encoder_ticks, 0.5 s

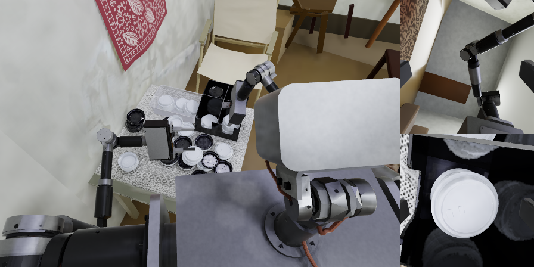R joints 149 -95 -123 -61 26 98 -46, 600 -63 122, 24 13 -96, 96 -19 21, 81. L joints -95 -94 92 -99 -88 92 -36, 428 116 211, -5 -100 2, 37 0 93, 82. Camera -70 126 965, 57 -5 -82, -8 -100 0
3743,968,647,1359,2347,3160,1527,81,965,977,3091,917,1051,3090,1635,82

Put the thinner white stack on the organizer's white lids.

3772,943,694,1290,2330,3264,1541,82,965,977,3091,917,1051,3090,1635,82
